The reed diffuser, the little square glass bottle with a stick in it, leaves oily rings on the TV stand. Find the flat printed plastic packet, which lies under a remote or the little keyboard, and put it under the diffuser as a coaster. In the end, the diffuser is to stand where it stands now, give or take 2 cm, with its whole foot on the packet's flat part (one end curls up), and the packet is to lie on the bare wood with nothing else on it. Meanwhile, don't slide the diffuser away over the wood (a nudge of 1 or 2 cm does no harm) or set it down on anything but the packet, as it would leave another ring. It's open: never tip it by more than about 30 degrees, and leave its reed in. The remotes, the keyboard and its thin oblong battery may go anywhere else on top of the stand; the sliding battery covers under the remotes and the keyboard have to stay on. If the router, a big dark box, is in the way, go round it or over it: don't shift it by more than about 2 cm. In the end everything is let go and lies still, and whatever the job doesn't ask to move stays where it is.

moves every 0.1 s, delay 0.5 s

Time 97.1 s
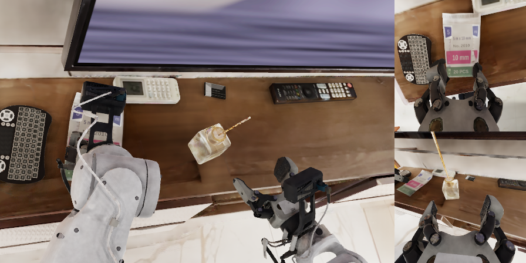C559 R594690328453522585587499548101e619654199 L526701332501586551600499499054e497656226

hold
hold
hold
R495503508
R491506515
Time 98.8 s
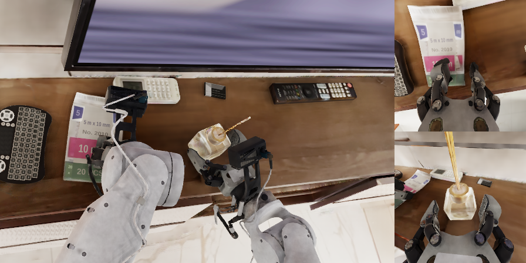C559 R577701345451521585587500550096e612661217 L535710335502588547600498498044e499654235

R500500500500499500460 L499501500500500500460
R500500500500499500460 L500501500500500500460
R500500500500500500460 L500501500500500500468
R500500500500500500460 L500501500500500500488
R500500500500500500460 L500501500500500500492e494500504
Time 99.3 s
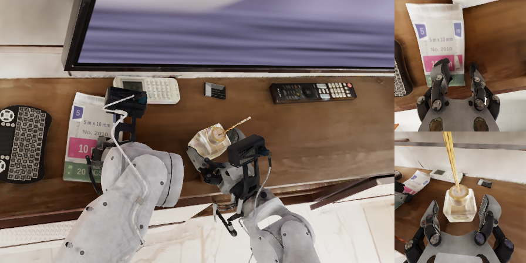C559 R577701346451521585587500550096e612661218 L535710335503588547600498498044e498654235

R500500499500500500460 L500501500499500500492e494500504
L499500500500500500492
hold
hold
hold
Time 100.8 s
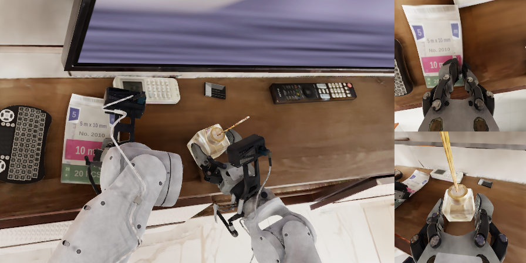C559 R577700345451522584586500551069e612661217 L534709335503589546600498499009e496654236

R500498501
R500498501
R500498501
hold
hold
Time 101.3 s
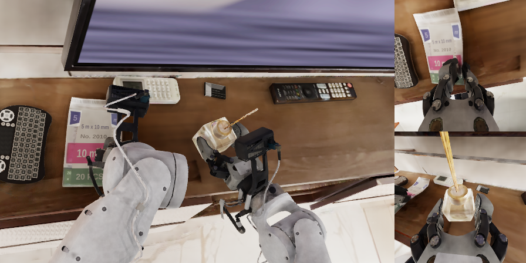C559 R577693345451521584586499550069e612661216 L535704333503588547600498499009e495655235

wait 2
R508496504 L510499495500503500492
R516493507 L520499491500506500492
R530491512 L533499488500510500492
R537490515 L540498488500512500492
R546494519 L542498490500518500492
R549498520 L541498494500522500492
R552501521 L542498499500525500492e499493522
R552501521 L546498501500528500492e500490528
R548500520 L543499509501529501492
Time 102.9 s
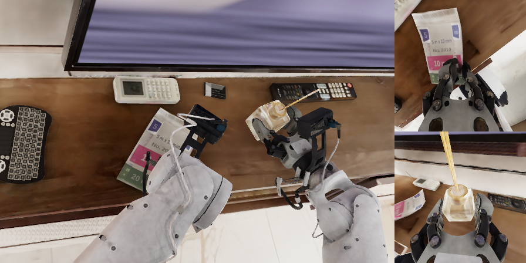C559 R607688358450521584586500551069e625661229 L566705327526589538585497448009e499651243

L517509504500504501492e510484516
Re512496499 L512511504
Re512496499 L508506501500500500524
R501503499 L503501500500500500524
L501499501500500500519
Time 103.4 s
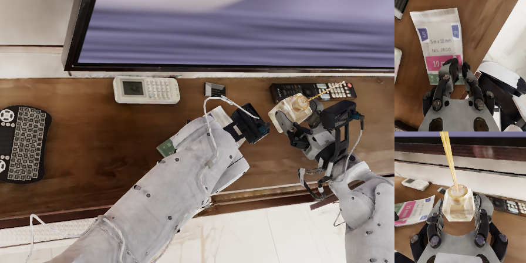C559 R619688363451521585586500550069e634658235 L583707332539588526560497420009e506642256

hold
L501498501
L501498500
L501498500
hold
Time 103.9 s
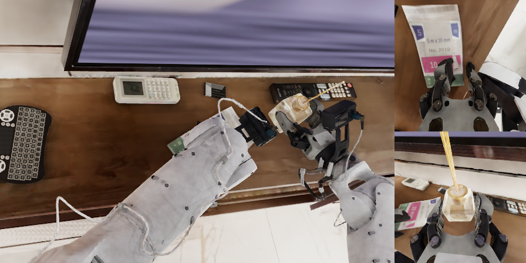C559 R619688363451521584586499551069e636657235 L587710333539589525559498419028e510637260

hold
L498493499
L497485498
L496479498
L496476498
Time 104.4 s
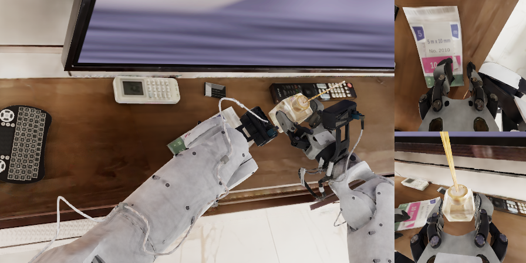C559 R619688364451521584586500550069e637657235 L588710333539589525559498419031e510637260

L497485499e488500504
Re506498499 L499495500e492499505
Re506498499 L497501502
hold
hold
hold
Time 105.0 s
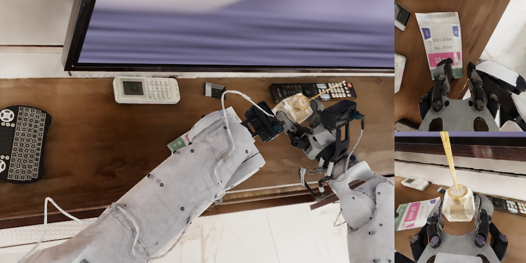C559 R619688364451521584586500550069e637657235 L586701332539589525558497419031e507639260

hold
R491500496 L495494497501500499500
R483500493 L490488495
R468500487 L481480490502500497500
R460500483 L476473488503500495500
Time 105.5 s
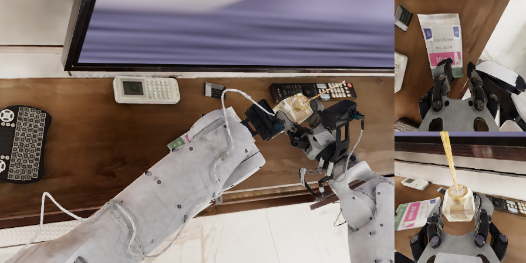C559 R619688364451521584586499550069e638657234 L586701332539589525559498419031e504639261

R452499479 L464473485504500494500
R450499479 L458473482504500494500e447514481
R449500479 L452479480504500495500e444511477
R449502479 L451482480505500495500
R455506481 L455487481504500495500
R460509483 L460489483503500495500
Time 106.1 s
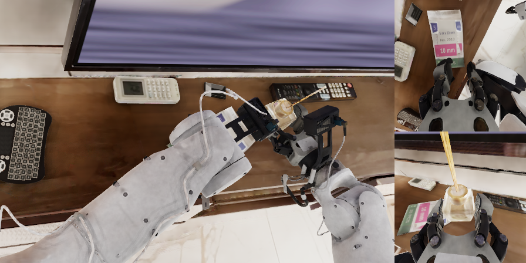C559 R607689358452521585587499550069e633658228 L578692328543586529558498419031e493644256

R474511488 L470491487502500497500
R482512492 L476494490502499498500
R492514497 L488496495
R494516498 L495499498
R498514500
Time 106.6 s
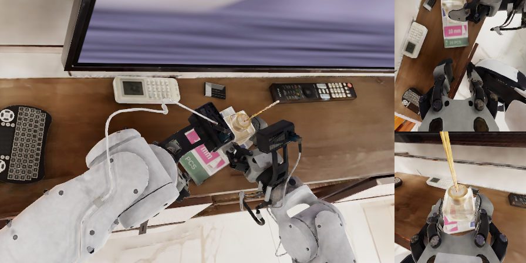C559 R584691348451521585587499550069e624660219 L556682319551579534558498418031e469649244

R499513501 Le495496504
R499506501 Le495496504
hold
R499499501501500500527
R499500501501500500527
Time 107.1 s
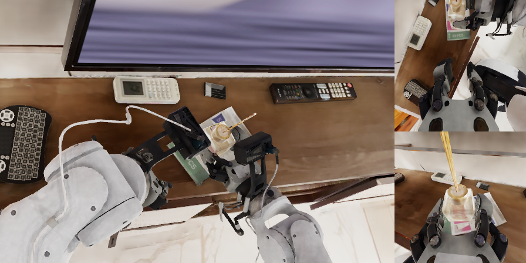C559 R578698345451521584586500550069e621660218 L548680315552577536558499419031e461648237

R499500501500500500523
R499501500500500500506
hold
hold
hold
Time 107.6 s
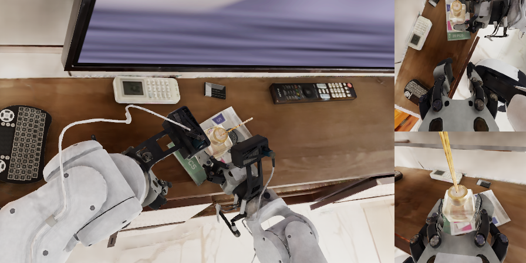C559 R578700345451521585586500550080e621660218 L548680316552577537558499419031e460647238

hold
hold
R505498491
R510496483
R517493472
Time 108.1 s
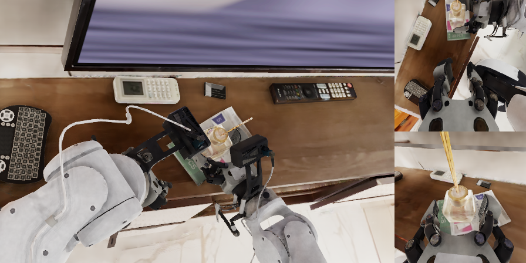C559 R578700345451520585586499550095e621660218 L548680315553577536558499419031e459647238

R522490465
R525482465
R527476469
R522477478
R517482484
R509490492
R504496497
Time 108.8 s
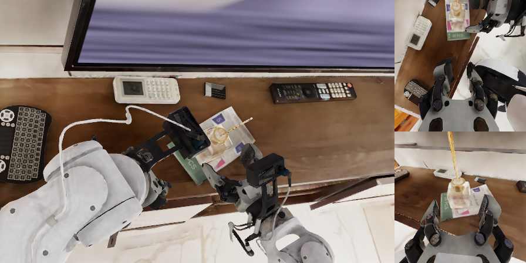C559 R583697336451520585587500550095e624657209 L548680315553577536558499419031e459647238

hold
hold
hold
hold
hold
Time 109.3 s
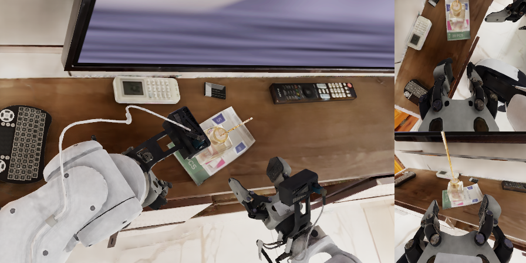C559 R593688327451520585587500550095e630651198 L548680315553577536558499419031e459647238

hold
hold
hold
hold
hold
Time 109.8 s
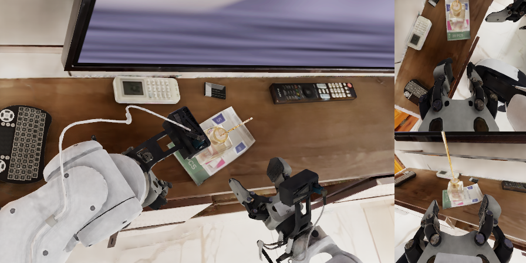C559 R593687327451520585587500550095e630651198 L548680315553577536558499419031e459647238

hold
hold
hold
hold
hold
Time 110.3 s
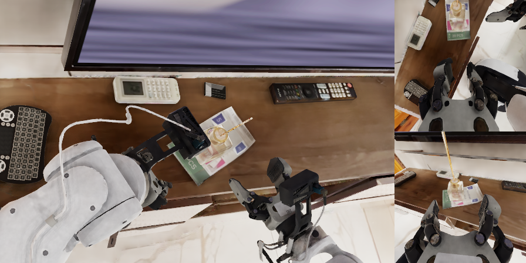C559 R593687327451520585586499550095e630651198 L548680315553577536558499419031e459647238

done
